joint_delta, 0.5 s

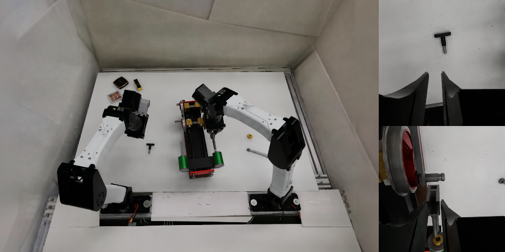R joints 43 108 96 -66 10 37, 278 -60 137, 26 0 -97, 9 -100 3, 18. L joints -12 76 62 -54 1 0, 259 251 142, 36 -9 -93, -21 -98 1, 19. Camera -178 44 953, 51 0 -86, -1 -100 0

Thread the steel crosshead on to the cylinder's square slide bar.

R506476470507498508482 L500500500500500500501
